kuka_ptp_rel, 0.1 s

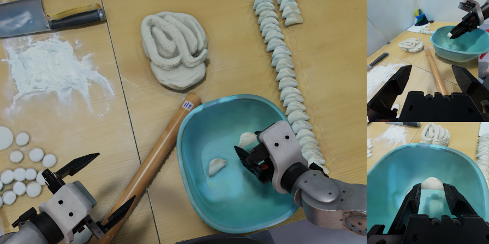R joints 3 -84 43 -46 69 -3 -32, 207 -137 81, 72 32 -62, 34 -94 -9, 42. L joints -36 105 -76 -36 -51 -24 -9, 199 96 141, 45 -78 -44, -89 -45 -11, 82. Camera 114 5 723, 24 -6 -97, -26 -97 0

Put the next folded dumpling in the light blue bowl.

R: PTP_REL {A1 -1.26, A2 1.59, A3 0.57, A4 1.11, A5 0.11, A6 1.61, A7 0.11}
R: GRIP(40.2)
